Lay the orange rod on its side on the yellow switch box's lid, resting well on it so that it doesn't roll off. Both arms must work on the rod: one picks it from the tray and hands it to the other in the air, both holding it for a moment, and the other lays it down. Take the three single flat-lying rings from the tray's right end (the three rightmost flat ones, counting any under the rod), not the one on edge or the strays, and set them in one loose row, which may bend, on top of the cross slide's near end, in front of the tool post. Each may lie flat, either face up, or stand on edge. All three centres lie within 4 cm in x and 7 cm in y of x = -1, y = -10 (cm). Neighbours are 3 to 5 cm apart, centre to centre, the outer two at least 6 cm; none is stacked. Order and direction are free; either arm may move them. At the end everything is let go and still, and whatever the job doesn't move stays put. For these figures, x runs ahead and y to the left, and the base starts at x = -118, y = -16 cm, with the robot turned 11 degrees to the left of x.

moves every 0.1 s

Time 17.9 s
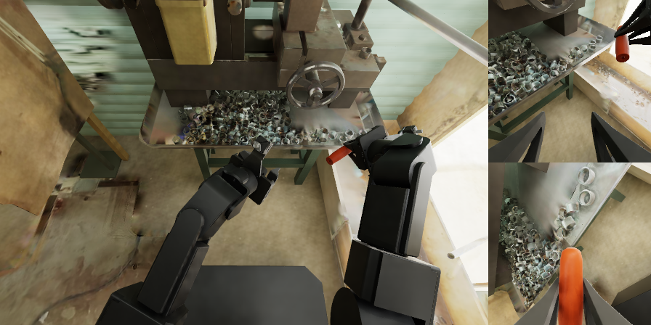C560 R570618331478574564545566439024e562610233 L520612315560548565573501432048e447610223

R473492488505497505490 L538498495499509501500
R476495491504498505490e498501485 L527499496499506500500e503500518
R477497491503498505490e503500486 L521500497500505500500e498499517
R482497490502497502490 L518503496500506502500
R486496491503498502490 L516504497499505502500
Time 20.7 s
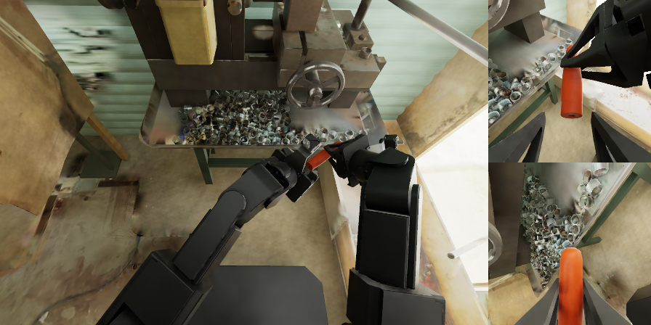C560 R555615326468563570539577449024e563610223 L542613315569550552560501420048e452609239

L513500507e503497515
L511501505
L508502505
L507500502
L509497502500501498500e500498509
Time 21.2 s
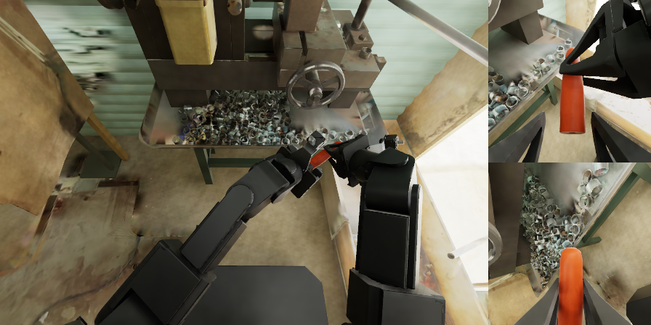C560 R555615326468563570539577449024e563610223 L545615317569550552560501420048e453608244

L510496504e500497512
L508498505
L504502504
L504501501
L503499500
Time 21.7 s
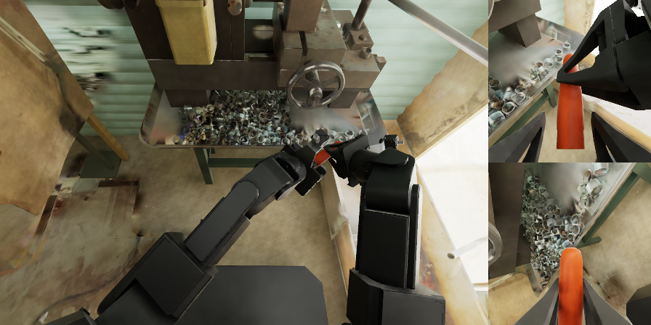C560 R555615326468563570539577449024e563610223 L547615319570550551559501419048e453608247

L503497500
L503497500
L503497500e499499504
L503497500e499499504
L502497500
hold
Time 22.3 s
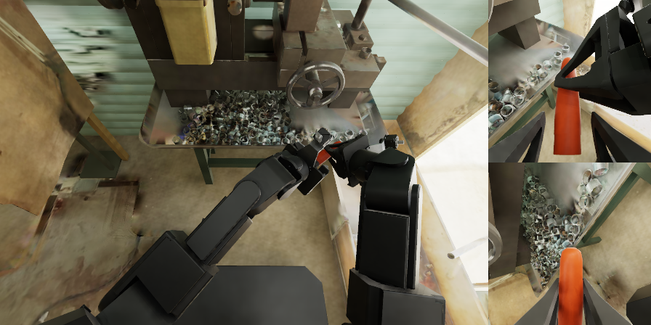C560 R555615326468563570539577449024e563610223 L548614319570549551559501419048e453607248

L499499501500499499462
L499499500500499499462
L500500500499500500476
L500500500500500500486
L500499500500500499486
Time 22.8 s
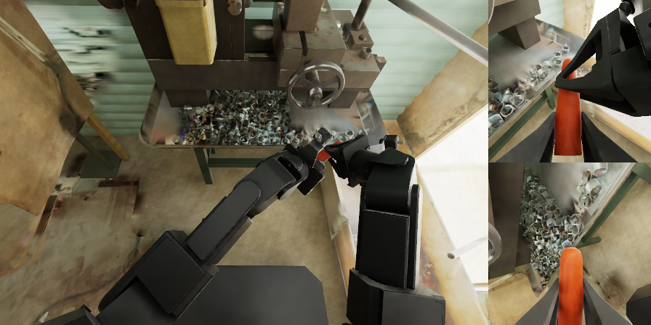C560 R555615326468563570539577449024e563610223 L548614319571549551559500419025e453607248

L500500500500500500486
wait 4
R500500500500500501519
R500500500500500500519
R501500500500501500515
hold
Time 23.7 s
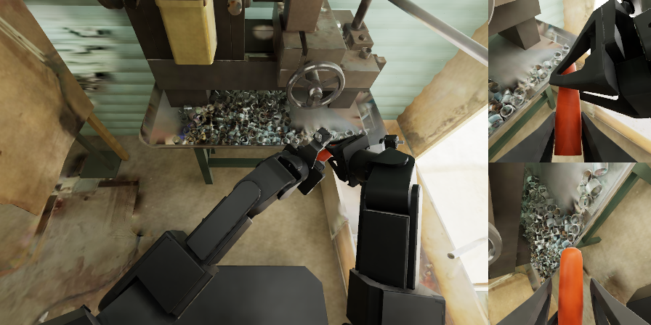C560 R555615326468563570539577449041e564610223 L548614319571549551559500419025e453607248

hold
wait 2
R503493493
R507487486
R517484484501497496500 L488496492
R528485487501494492500e540494493 L476493485
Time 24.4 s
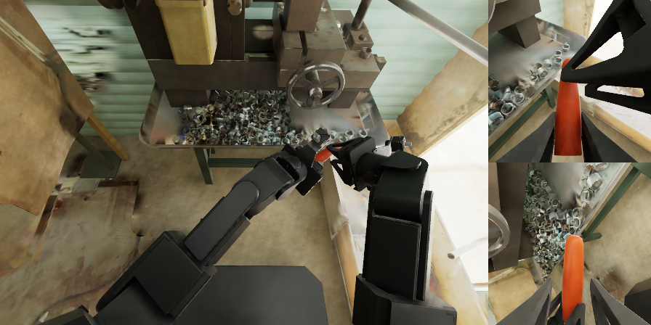C560 R557610321465564569541576450041e567610221 L546614318570550551559500419025e451607248

R533492496502494489500e543493498 L467484484e468500486
R525498503502494490500 L467478487e470498488
R518505504500495493500 L470473492
R519508506499494493500 L472468498502500497490
R522511508499495492500 L471469500
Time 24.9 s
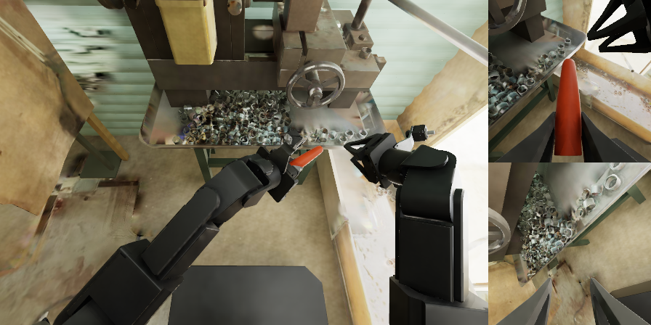C560 R566609322467566567558570459041e581607221 L531608312571551549557498418025e438606244

R523510508499495492500 L468467506
R516508505498497495500 L479474505503499499490
R518506508499498495500 L480472507503499499490
R518505510500495494500 L477469507
R523506511500495492500 L469463511504499499490
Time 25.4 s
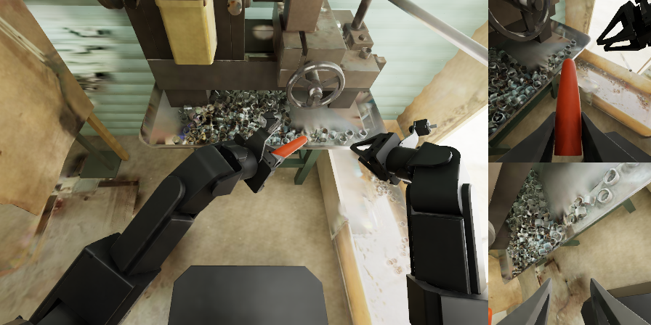C560 R573612324468570564568564465041e589604221 L519598314571551548557496418025e429604245

R519505509499498494500 L478472509504499499490
R516506508499497495500 L480473507504499499490
R517505510500495494500 L477471504
R523507511500495493500 L469464509504499500490
R516505509500497495500 L478472508505499500490
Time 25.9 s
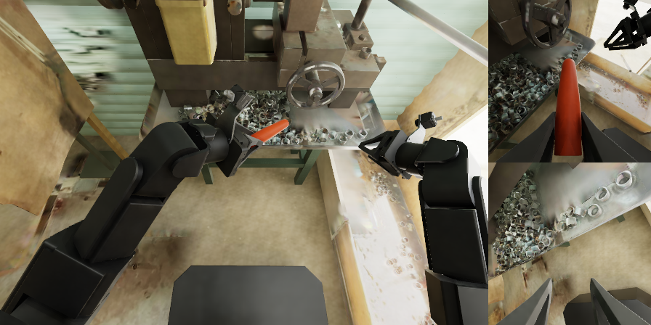C560 R579614326470572562577557472041e597601223 L508588317571551548558496418025e421600248

R515506508499497495500 L481473506504499499490
R516505510500495493500 L477472504
R521506512500495492500 L469465509504499500490
R516504509499497495500 L477473508505499501490
R514506508499497496500 L480475505504499500490
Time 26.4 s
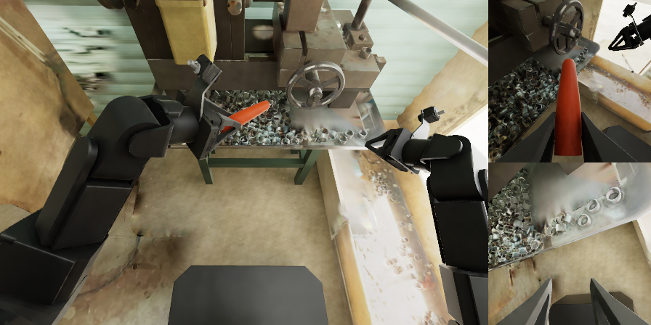C560 R585616329471574561584550479041e603598225 L498579319572551548557496418025e413594251

R515506510500495494500 L478472504
R520507512499495492500 L470466508504499500490
R517504510499497494500 L478474507504499500490
R515504510500497495500 L480477507503499501490
R515506510500495494500 L478474506
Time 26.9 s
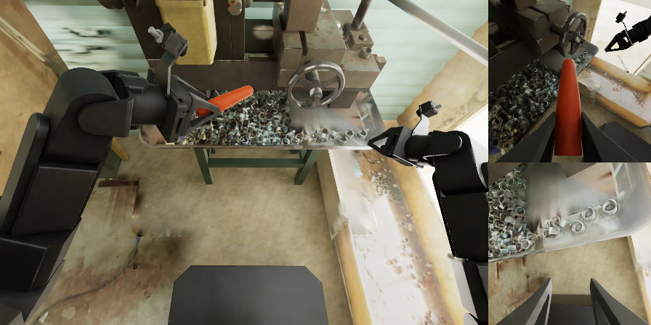C560 R589618332473576559590542488041e608594227 L488569321573551546556494417025e405588254

R520507512499495492500 L470467513504499500490
R517504510499498494500 L477477510504498500490e479479505
R515505510500498494500 L479482513502498501490e480479506
R514507512500495493500 L476481514
R519508513499495492500 L471475520
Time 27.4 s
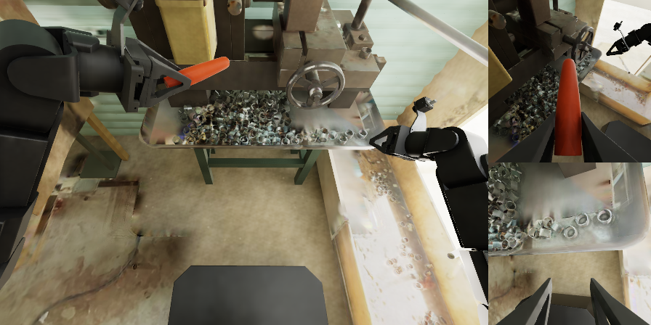C560 R593620336474578557594533497041e613591231 L477558326573550546555496417025e396578258

R519504511500498494500 L479483515
R516505510499498494500 L480484517e486480505
R514507512499496493500 L479482519e485476508
R517505516500495492500 L471479526501498502490
R517503512500498494500 L482487519
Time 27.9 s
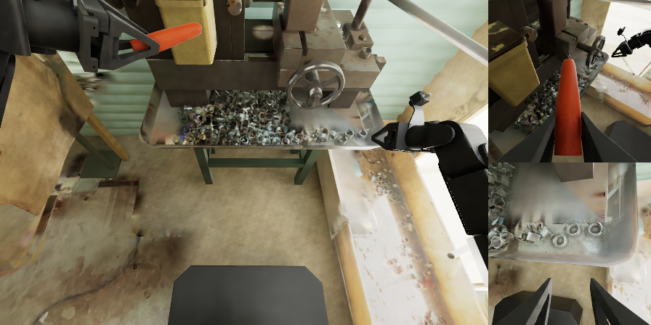C560 R597622341477579556597524506041e616587236 L468550333572550548556497417025e389569261

R515506511499498494500 L486490521
R513507514500496493500 L485489525e495481514
R515507517500495492500 L481485534500499499490e495476518
R516503512499498494500 L483492524
R515506512499498494500 L488493525
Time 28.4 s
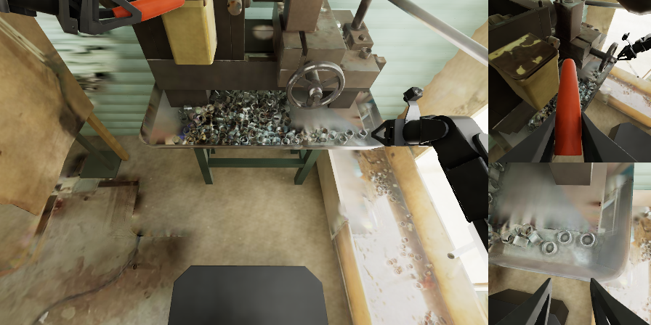C560 R600625347480581555598514514041e618584243 L460545346572550548557497418025e388561268

R513507515500496492500 L492493528
R515508517499496492500 L489487537499500499490
R514504512500498495500 L495491525e503485518
R515508511499499495500 L503496526e507487519
R514513512499498494500 L509499530
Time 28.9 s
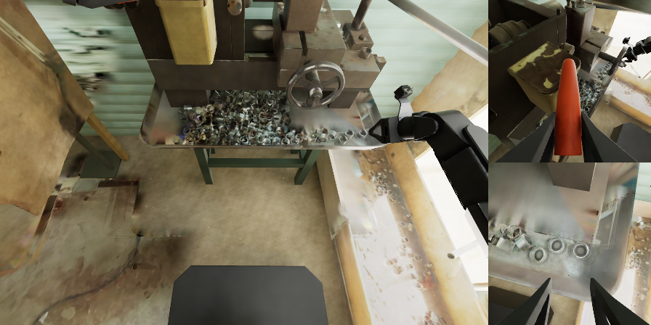C560 R602629353483582555597505522041e618582249 L457542359572551547556496417025e391555276

R512513516499498494500 L510494538
R509512514499499496500 L518497532
R506512510 L518501525
R503513507 L516502519
R501510505 L513500514
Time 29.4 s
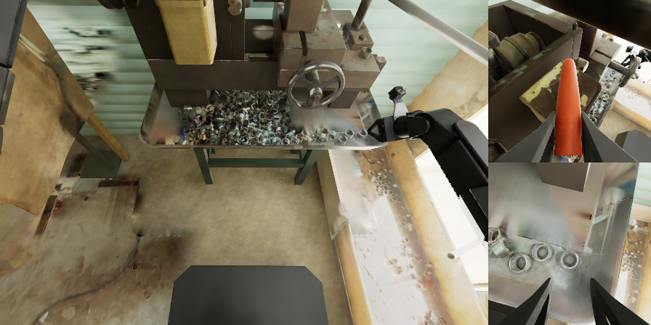C560 R605633357486583554597501524041e618580255 L464541371573550547556495418025e398552287

R500508506 L510502510
R501506506 L509505508e505496507
R500506506 L508506507e505497506
R500506505 L506505506
R501504504 L505501504
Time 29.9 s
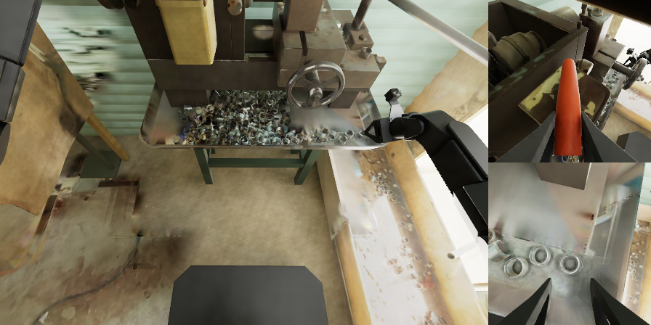C560 R604636358486583554597501524041e616580256 L466544374573550547557495418025e400552289

R501502503 L506502502
R501501503 L506504501
R501500504 L506507501
R501500503 L506507501
R501500503 L505507500
